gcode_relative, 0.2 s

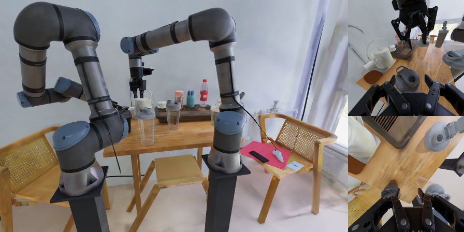R 418 71 231, -20 -2 -98, -79 -59 17, 57. L 409 188 180, 37 -78 -51, -91 -40 -6, 87. Camera -571 49 455, 92 -18 -34, -20 -98 0

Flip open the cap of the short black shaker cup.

T1 G91 G1 X-3.8 Y34.9 Z-6.4 A1.0 B-4.1 C9.9 S58.3
T2 G91 G1 X-1.9 Y8.8 Z-35.6 A-2.9 B-1.0 C2.0 S87.6
